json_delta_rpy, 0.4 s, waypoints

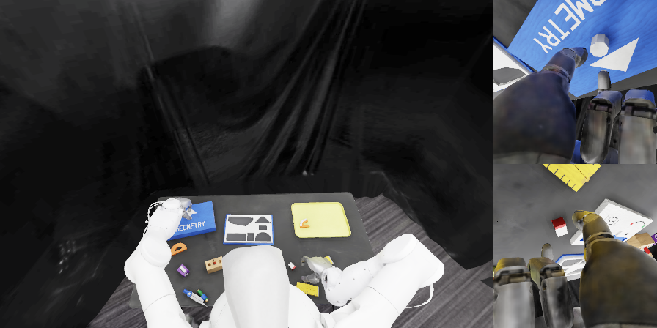R 292 -231 62, 6 30 -95, -97 24 1, 46, tips -50 -69 201, -47 -124 200, -22 -77 99, -3 -78 93, 16 -85 82. L 625 328 89, 0 0 -100, 99 14 0, 27, tips -48 74 197, -48 108 195, -28 75 100, -8 77 94, 9 86 86. Camera -46 25 1231, 66 -2 -75, -7 -100 -3

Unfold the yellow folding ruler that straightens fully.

{"right": {"position": {"x": -73.0, "y": -42.0, "z": -14.7}, "rotation": {"roll": -3.5, "pitch": 0.8, "yaw": -2.7}, "grip": 0.52, "thumb": {"thumb_x": 0.3, "thumb_y": -0.6, "thumb_z": -0.1}, "index": {"index_x": 0.3, "index_y": 0.8, "index_z": -0.1}}, "left": {"position": {"x": 0.1, "y": -0.1, "z": 0.1}, "rotation": {"roll": 0.0, "pitch": -0.3, "yaw": 0.1}, "grip": 0.30, "thumb": {"thumb_x": 0.2, "thumb_y": 0.5, "thumb_z": -0.1}, "index": {"index_x": 0.2, "index_y": -0.7, "index_z": -0.2}, "ring": {"ring_x": 0.0, "ring_y": -0.1, "ring_z": 0.1}}}
